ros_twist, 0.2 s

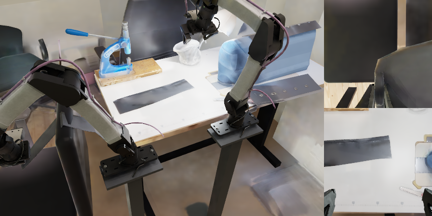R 276 -175 297, 43 0 -90, -1 -100 -1, 90. L 143 580 47, 36 -7 -93, -15 -99 1, 9. Camera -612 381 802, 69 -32 -65, -41 -91 0

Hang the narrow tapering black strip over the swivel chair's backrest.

right_twist: {linear: {x: 0.000, y: 0.000, z: 0.000}, angular: {x: 0.00, y: 0.00, z: 0.00}}
right_gripper: {position: 0.090}
left_twist: {linear: {x: 0.000, y: 0.000, z: 0.000}, angular: {x: 0.00, y: 0.00, z: 0.00}}
left_gripper: {position: 0.037}
